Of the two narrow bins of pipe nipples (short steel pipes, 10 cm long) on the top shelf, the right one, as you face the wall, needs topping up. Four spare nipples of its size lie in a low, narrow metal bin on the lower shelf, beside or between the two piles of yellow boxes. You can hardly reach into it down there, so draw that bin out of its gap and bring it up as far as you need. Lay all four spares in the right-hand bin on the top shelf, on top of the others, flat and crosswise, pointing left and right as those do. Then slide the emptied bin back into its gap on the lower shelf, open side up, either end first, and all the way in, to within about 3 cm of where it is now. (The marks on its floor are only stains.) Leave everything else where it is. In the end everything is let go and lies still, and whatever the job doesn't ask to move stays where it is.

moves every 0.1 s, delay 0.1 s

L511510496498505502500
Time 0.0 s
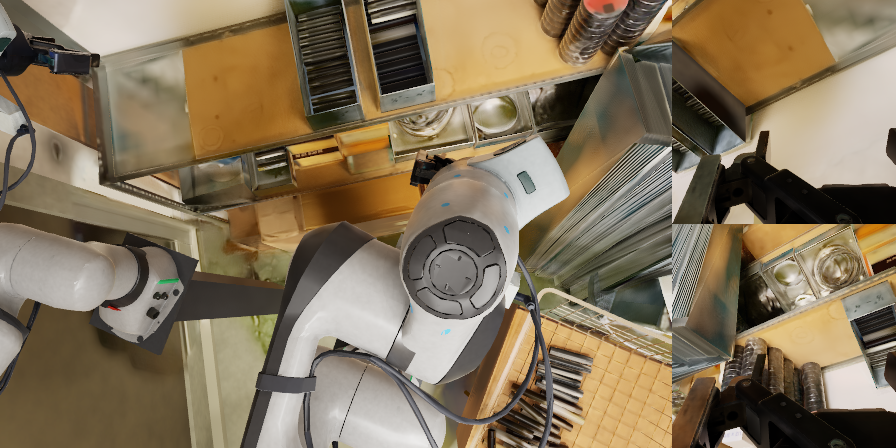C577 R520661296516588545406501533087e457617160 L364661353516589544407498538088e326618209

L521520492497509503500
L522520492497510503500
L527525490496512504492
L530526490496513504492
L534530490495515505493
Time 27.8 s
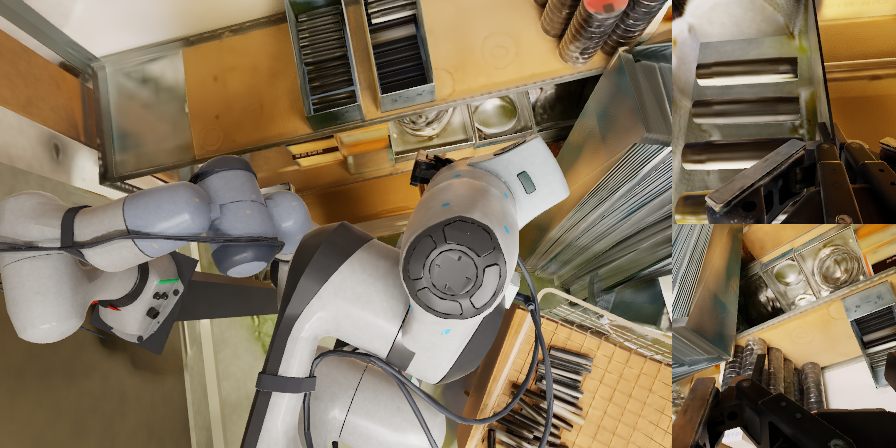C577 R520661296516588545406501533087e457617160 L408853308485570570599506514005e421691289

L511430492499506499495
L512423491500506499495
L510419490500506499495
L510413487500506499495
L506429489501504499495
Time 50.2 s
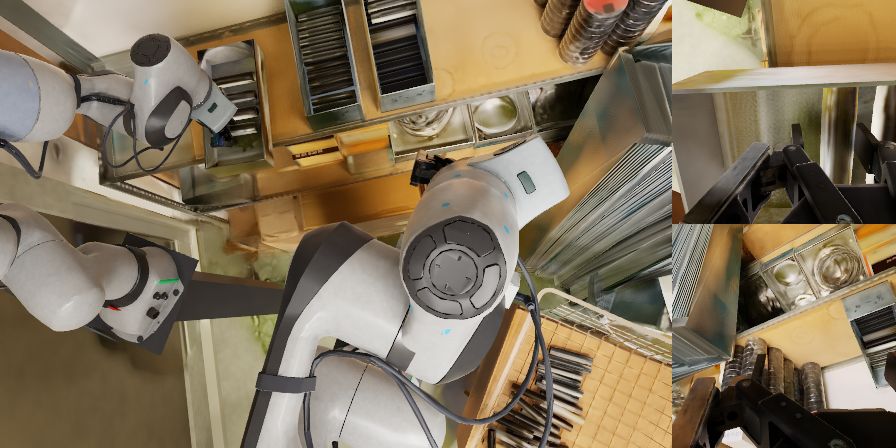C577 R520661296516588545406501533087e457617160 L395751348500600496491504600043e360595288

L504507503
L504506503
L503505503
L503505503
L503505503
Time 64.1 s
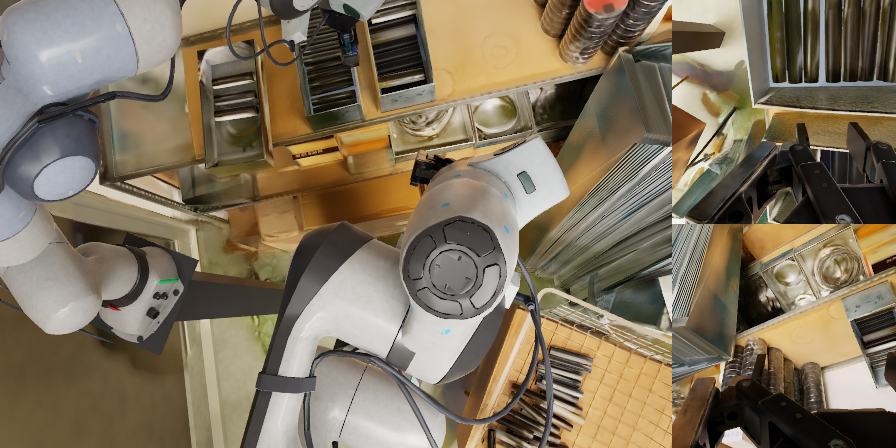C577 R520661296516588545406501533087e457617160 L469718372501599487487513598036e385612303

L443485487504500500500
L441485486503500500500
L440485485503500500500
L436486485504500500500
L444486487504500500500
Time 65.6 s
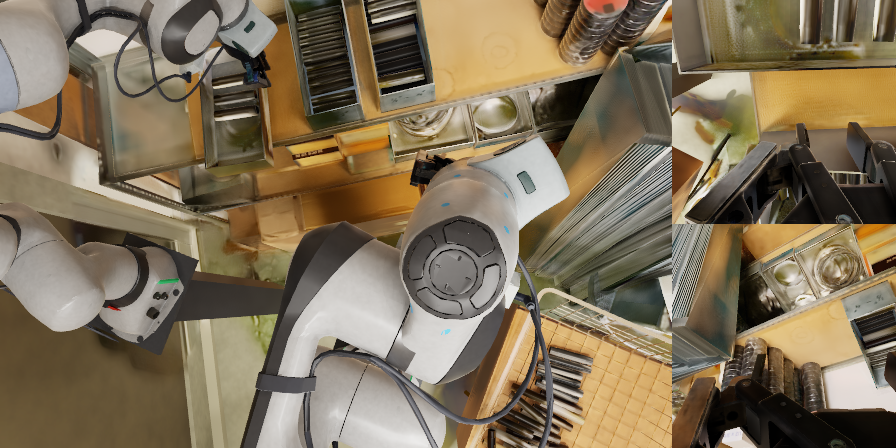C577 R520661296516588545406501533087e457617160 L423720366501600493490507599036e361595287

L441500483503500499500
L449498484503500499500
L450503483503500499505
L451507483503500499505
L451512482503500498505
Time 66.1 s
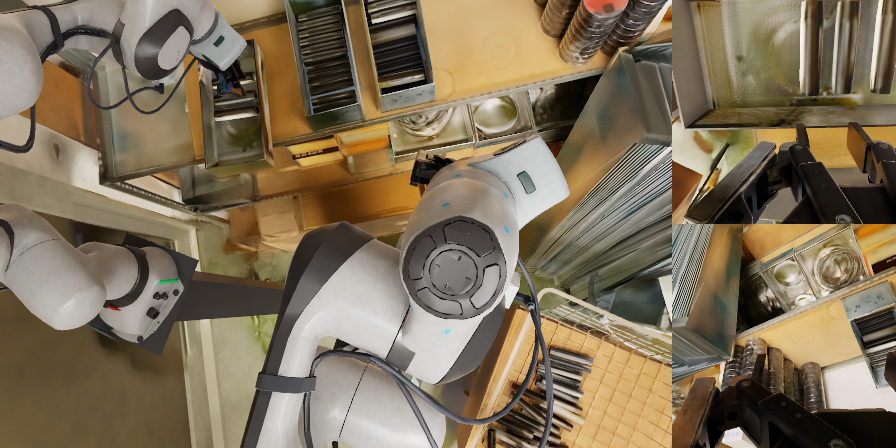C577 R520661296516588545406501533087e457617160 L409724364501600495491505599038e355593283

L457520483502499498500
L466523484
L475523486
L483514488
L488514491
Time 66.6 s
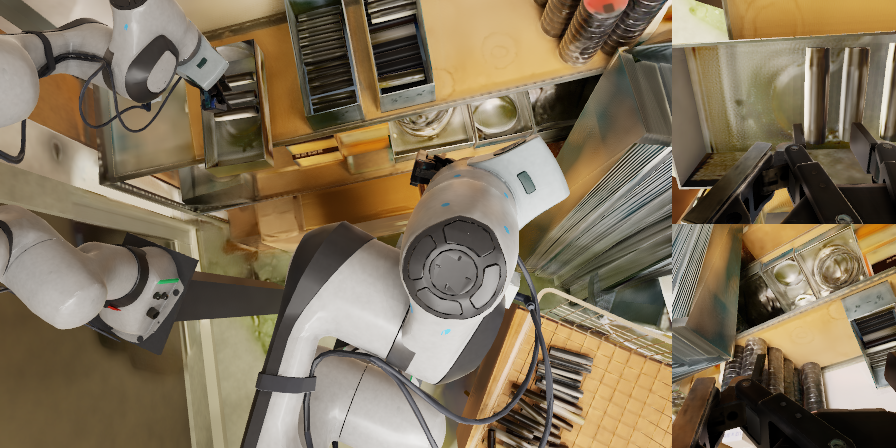C577 R520661296516588545406501533087e457617160 L398733361501600497492503600041e354593283

L491513493
L492514494
L493513494
L493512493500498498500
L494509493500498498500
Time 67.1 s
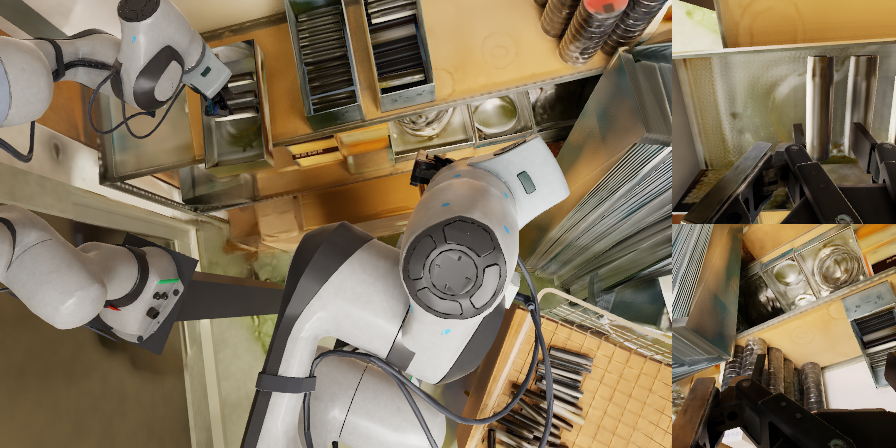C577 R520661296516588545406501533087e457617160 L397739361500600498493502600041e357594286

L494507492500497498500
L495507491500497497500
L495506491499497497500
L495503491499497497500
L495500491499497498500
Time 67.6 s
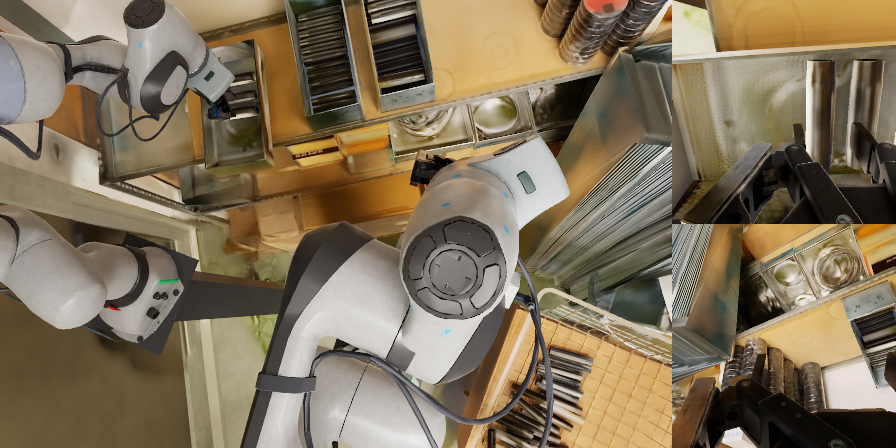C577 R520661296516588545406501533087e457617160 L397743361500600498493502600041e359595289

L496497492500497498500
L496496492500497498500
L496496492500497497500
L496496492500497498500
L496496492500498498500
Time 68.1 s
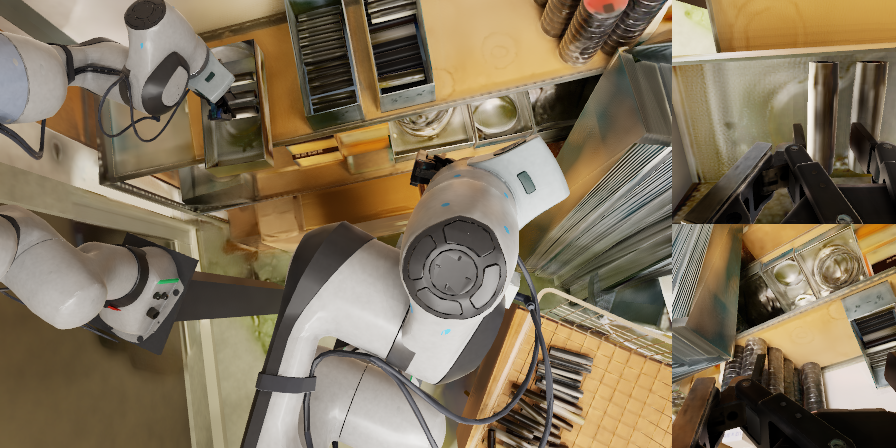C577 R520661296516588545406501533087e457617160 L396743361501600497492503600041e359595289

L496495493
L497494495
L499493496
L500494498
L501496499
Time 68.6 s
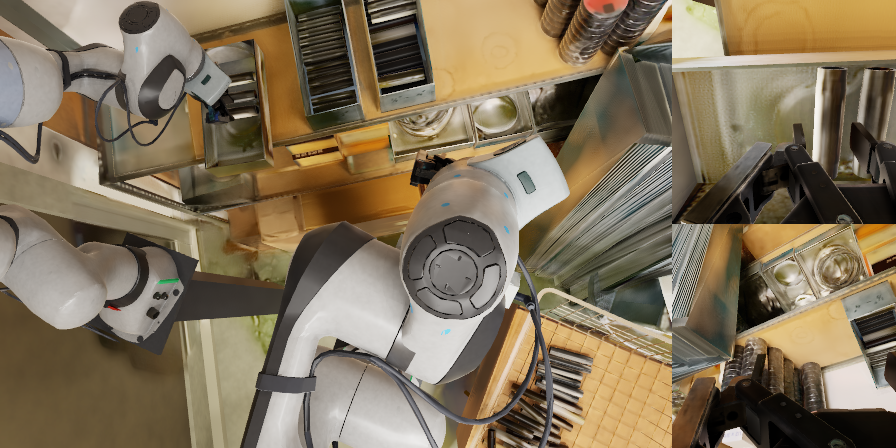C577 R520661296516588545406501533087e457617160 L395743359502600497490503599041e358595288

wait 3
L500502500
L500502500
L500502500
L500502500
L500502500
L500502501
L500502501
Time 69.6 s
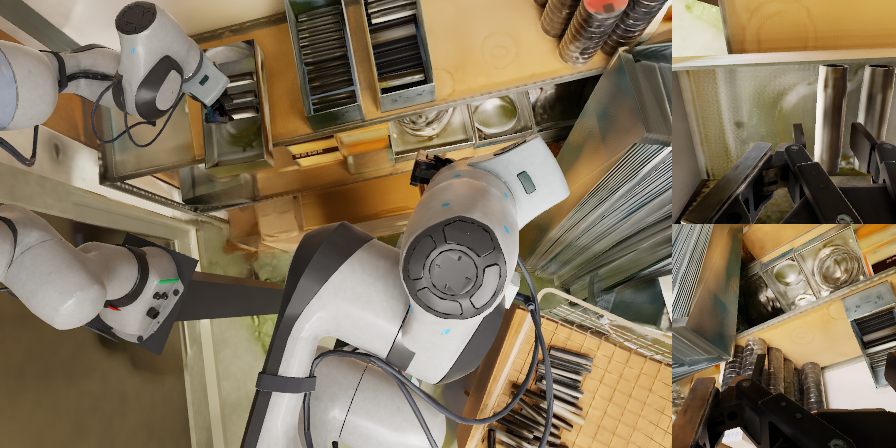C577 R520661296516588545406501533087e457617160 L395742359503600498491502600041e357594287

L500502501
L500502502
L501507504501500500500
L502512507502501500500
L502517507503501501500
L502520507503500501500
L503521506503500501500
L503519505503500501500
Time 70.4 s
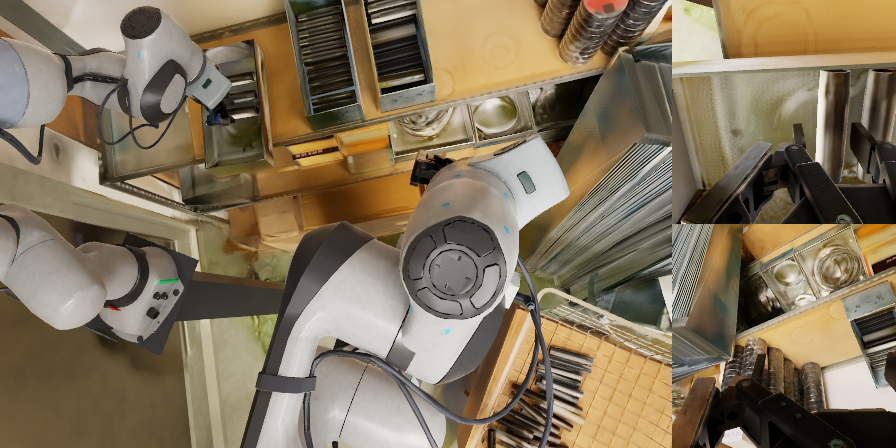C577 R520661296516588545406501533087e457617160 L395746359502600498491502600041e359595289

L504516505
L504513505
L505512505
L505509505503499500500
L506508505
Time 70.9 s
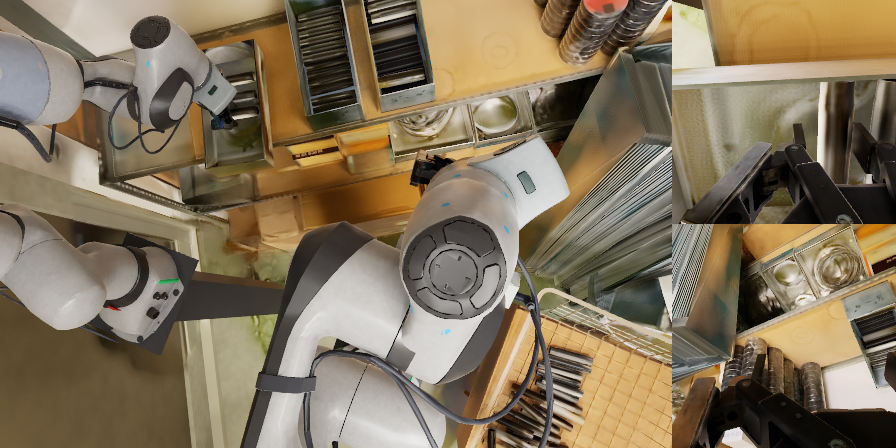C577 R520661296516588545406501533087e457617160 L394751359500600499491501600041e363597293

L506508505
L505507505
L505506505
L505504505
L506502505
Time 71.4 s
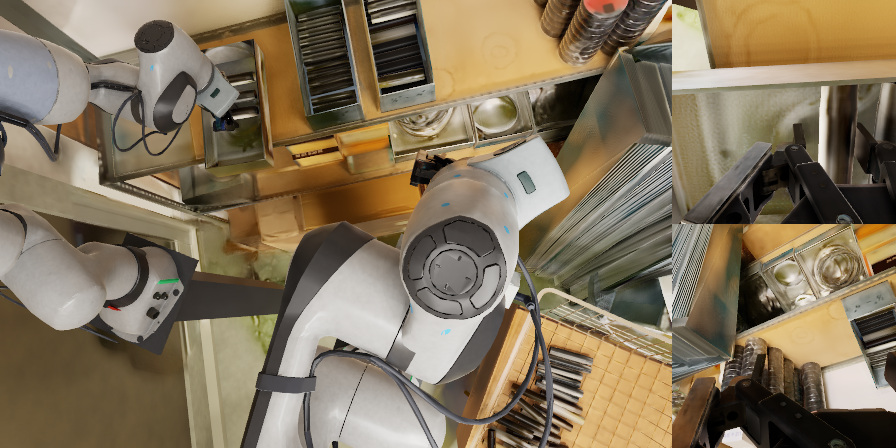C577 R520661296516588545406501533087e457617160 L394753359500600500492500600041e364598295

L506502505
L506501504
L505502503
L503502502
L501501502
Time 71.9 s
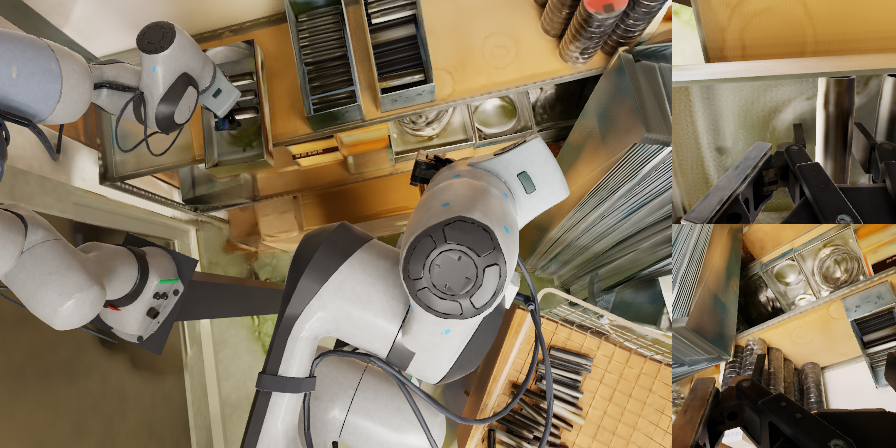C577 R520661296516588545406501533087e457617160 L396753360500600501492499600041e365599295

hold
hold
hold
hold
hold
L499501500500500501460
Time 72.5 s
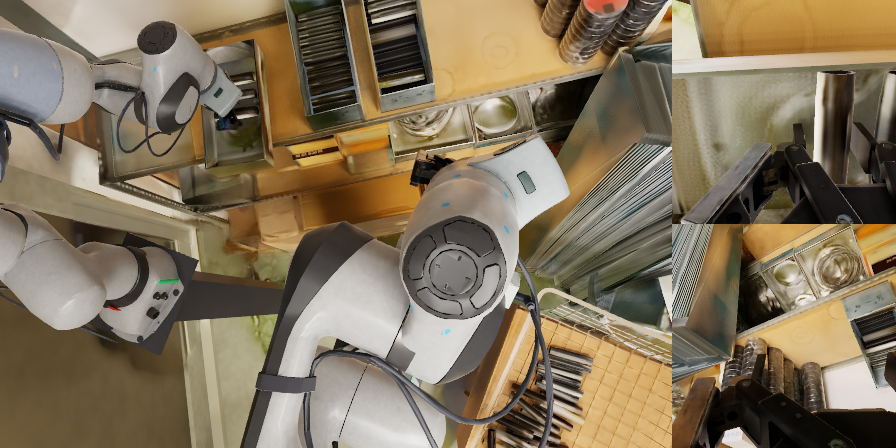C577 R520661296516588545406501533087e457617160 L396753360500600502491498600041e365599295

L499501500500500501460
L499501500500501501460
L498502499500501501474
L498502499500501501474
L498502499500501501474
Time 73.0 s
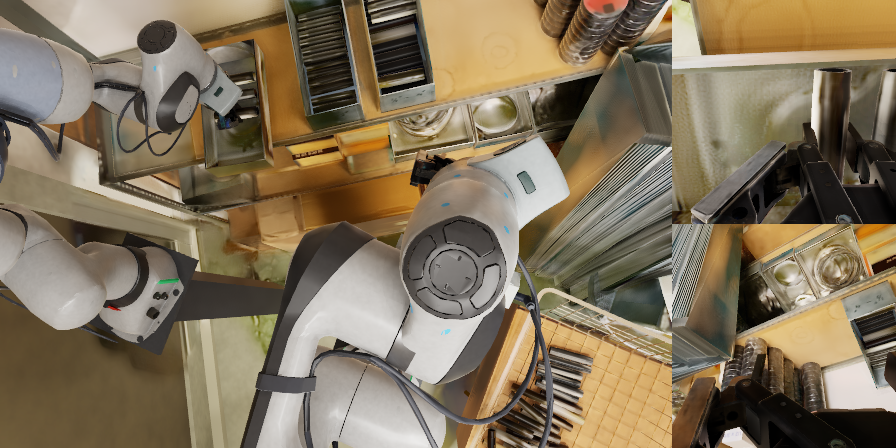C577 R520661296516588545406501533087e457617160 L396753361501600502490498600026e364598295

L498502499
L498502499
L498502499
L498502499
L498485499
L498468498
L498445498
L500423497
L501428496
L509423496
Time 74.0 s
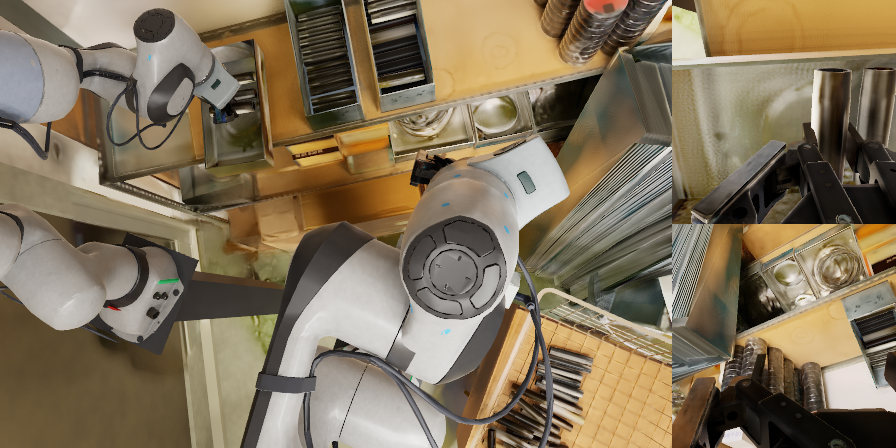C577 R520661296516588545406501533087e457617160 L396745362498600501491499600026e361596291

L515423495
L529425499500500498490
L542426503
L548440505500499499490
L550455506
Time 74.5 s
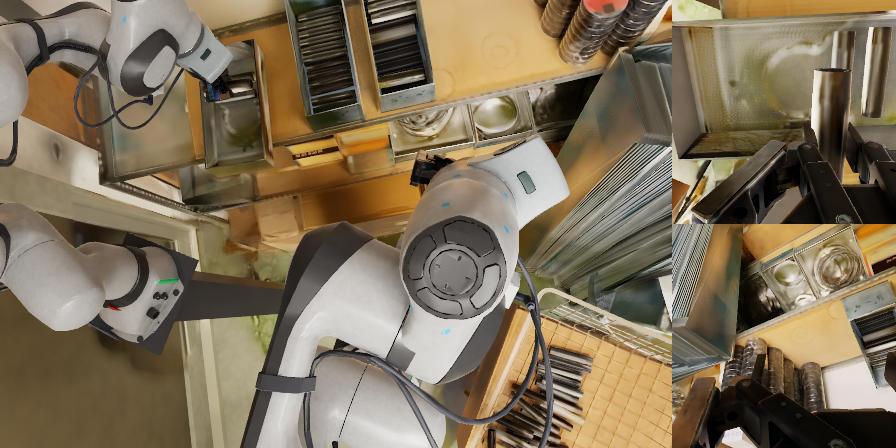C577 R520661296516588545406501533087e457617160 L404723364500600502490498600026e352592280

L549467506
L535479504
L536486506498499500490
L539489508497499499490
L547488509497498499490
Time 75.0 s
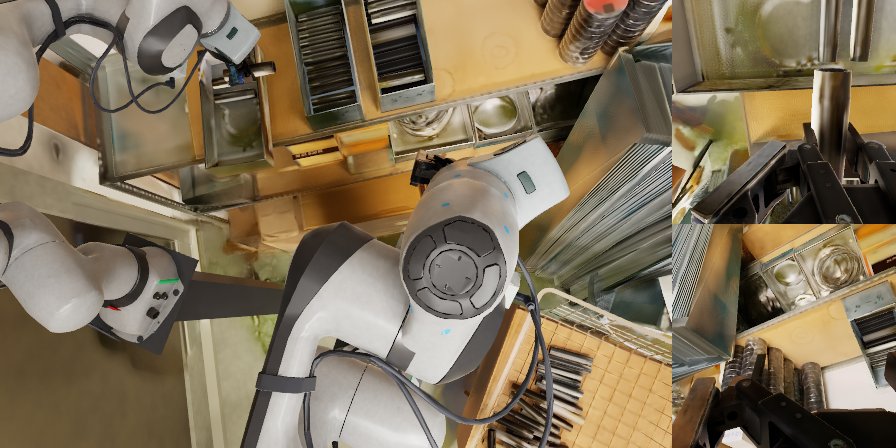C577 R520661296516588545406501533087e457617160 L419715367500600503490497599026e356593281

L540488506497499499490
L543488505497499498490
L545488505497498498490
L550487506497498498490
L540486504497498498490
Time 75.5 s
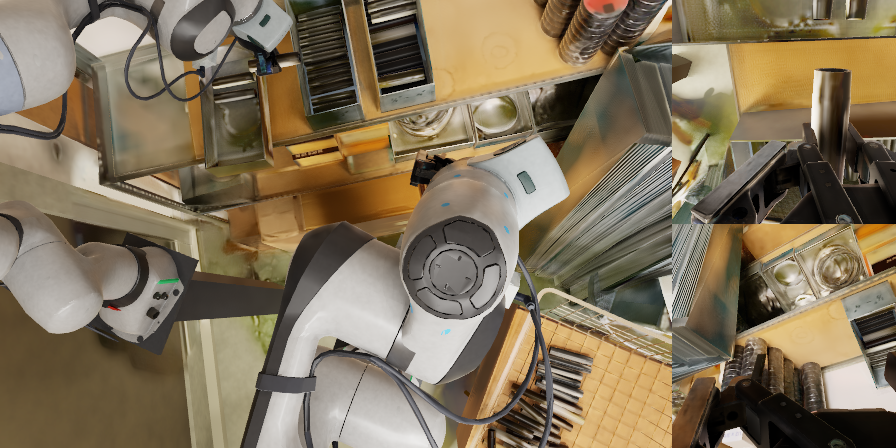C577 R520661296516588545406501533087e457617160 L432715371500600503489497599026e364596288

L543487505496499498490
L545487506496498498490
L550487507497498498490
L541486504497498498490
L544488504497499498490
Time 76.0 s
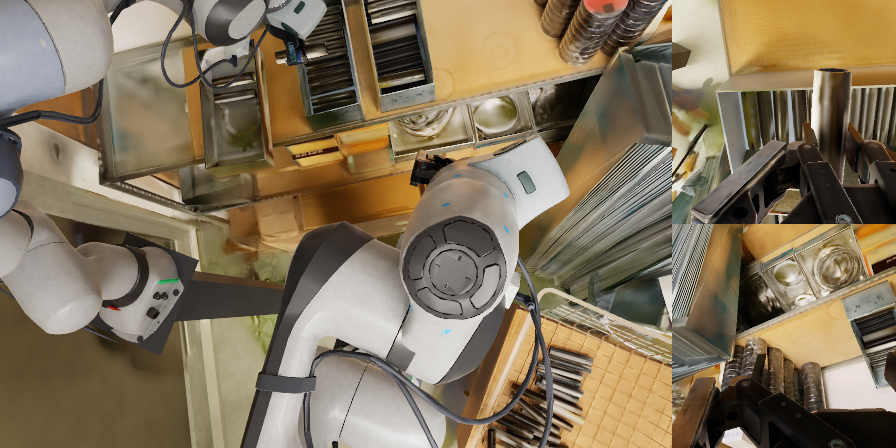C577 R520661296516588545406501533087e457617160 L446716375500600502487498599026e373601293

L546489505497499498490
L551488507497499498490
L541487504497499498490
L544489505497499498490
L546490505497498498490
